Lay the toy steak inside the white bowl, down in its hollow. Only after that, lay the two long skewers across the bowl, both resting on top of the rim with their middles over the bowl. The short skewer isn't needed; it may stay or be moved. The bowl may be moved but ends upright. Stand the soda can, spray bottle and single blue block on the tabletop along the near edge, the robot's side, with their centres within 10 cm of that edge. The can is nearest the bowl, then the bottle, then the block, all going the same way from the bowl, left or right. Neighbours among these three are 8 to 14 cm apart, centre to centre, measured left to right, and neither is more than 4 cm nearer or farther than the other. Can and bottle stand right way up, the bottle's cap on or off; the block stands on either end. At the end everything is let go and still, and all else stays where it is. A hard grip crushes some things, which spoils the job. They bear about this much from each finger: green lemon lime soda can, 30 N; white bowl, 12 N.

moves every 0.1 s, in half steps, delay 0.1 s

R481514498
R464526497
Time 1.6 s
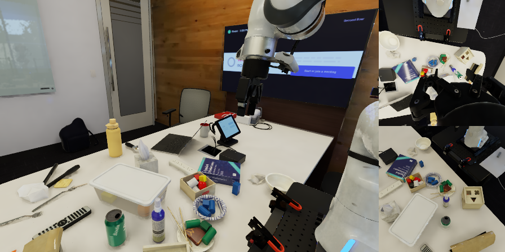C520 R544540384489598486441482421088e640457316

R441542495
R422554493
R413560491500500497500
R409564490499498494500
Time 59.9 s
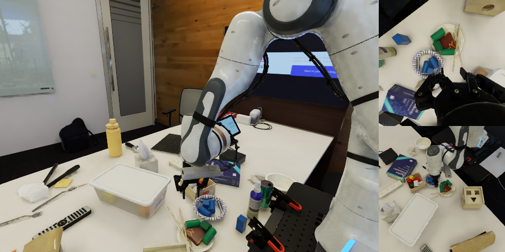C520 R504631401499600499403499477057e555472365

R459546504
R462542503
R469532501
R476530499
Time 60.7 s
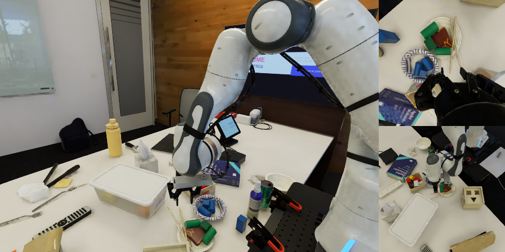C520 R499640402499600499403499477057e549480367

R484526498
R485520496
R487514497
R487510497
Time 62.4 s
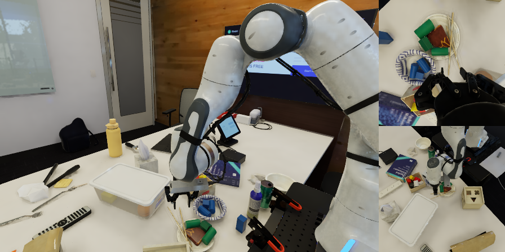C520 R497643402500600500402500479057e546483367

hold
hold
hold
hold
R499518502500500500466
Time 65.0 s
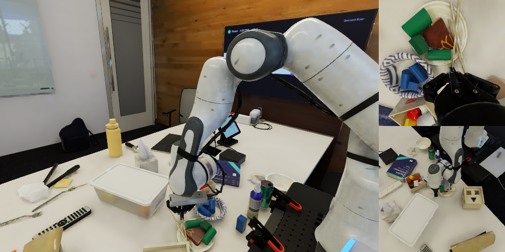C520 R497657402500600500402500480004e541494370

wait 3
R503488500
R503474500
R503454500
R503432500
R504434498
R509442495
R515456494
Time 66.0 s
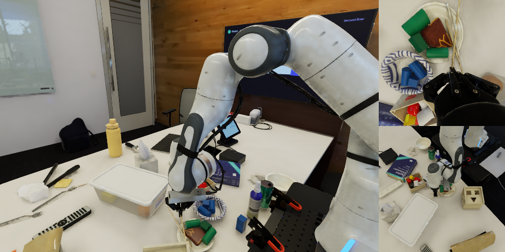C520 R495652402499600500402499480004e542491369

R518468493
R514474495
R507482498
R501490498
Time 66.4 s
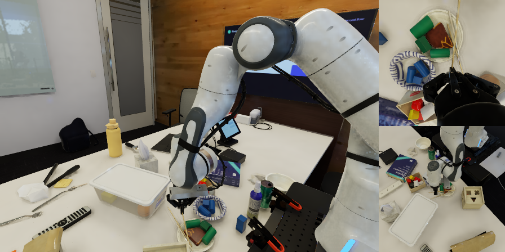C520 R497649402500600500402500480004e544488368

hold
hold
R498506503
R498506503
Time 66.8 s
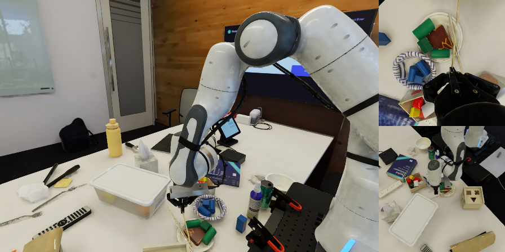C520 R498648401501600500402501479004e544487367

R498506503
R496506502
R496506502
R496506502
R496506502
R496506502
R496506502
R496504502
R496504502
R496502502
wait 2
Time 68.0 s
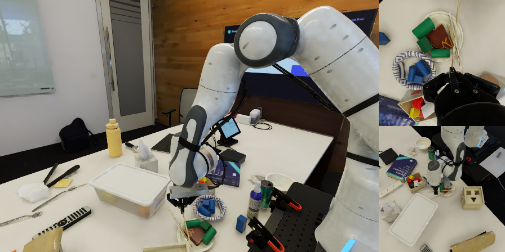C520 R497648401501600500402501479004e544487367

hold
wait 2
R495500491502488501497
R491500483503476502497
R484500472505462504497
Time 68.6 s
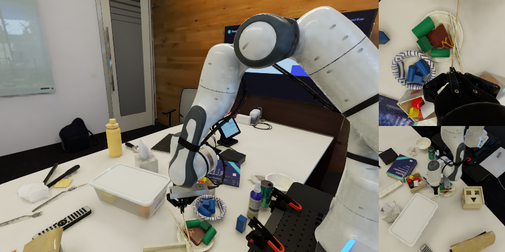C520 R497648401501600500403500476004e543487367

R480500464505454504497
R481500460506448505497
R483500457506446505497
R486500456506444505497
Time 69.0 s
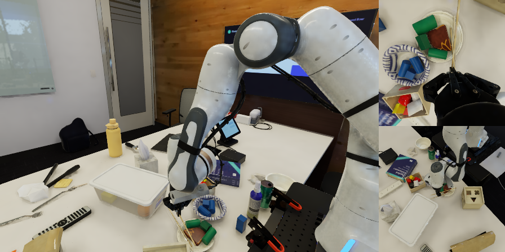C520 R493649396498600502411499454004e543488366

R486502456506444505497
R486506456506448505497
R486510459505454504497
R492508468503468502497
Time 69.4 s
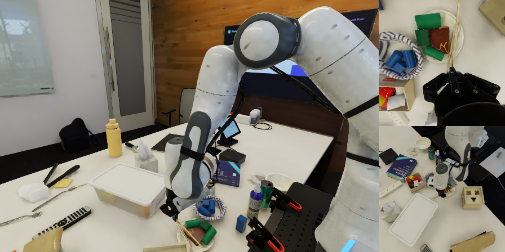C520 R490650391496600503426499432004e542489364

R494512472503476502497
R494512478503482502497
R493514479503484502497
R492512484503488502497
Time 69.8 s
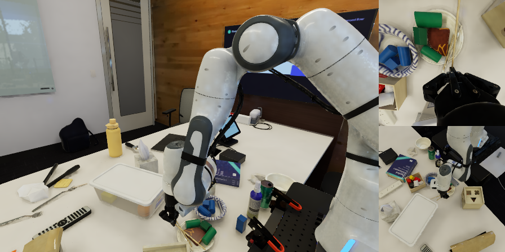C520 R489651387496600503433500426004e540490363

R493512487503490502497
R491514488503492502497
R490514490503494502497
R489516491503494502497
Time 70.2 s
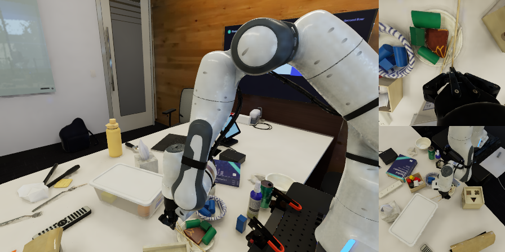C520 R488653385496600503435500424004e539491362

R492512494
R494506498
R494502501
R496500502
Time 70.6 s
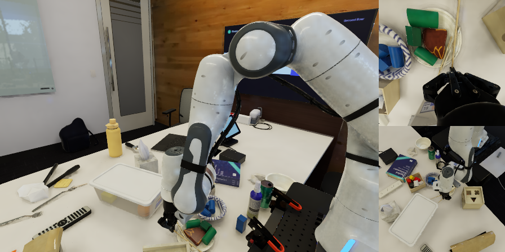C520 R488655384495600503436500423004e538493362

R496500502
hold
hold
hold
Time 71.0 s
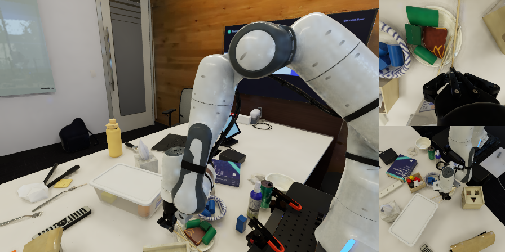C520 R487655384495600504438500422004e538493362

hold
hold
hold
hold
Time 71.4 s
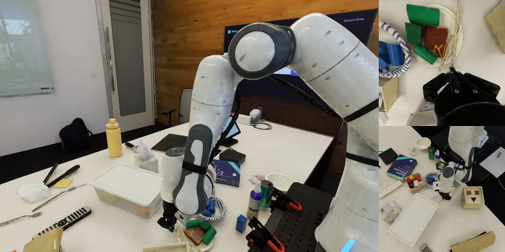C520 R487655385494600505437500422004e538493362

hold
hold
hold
R503498500500500500514
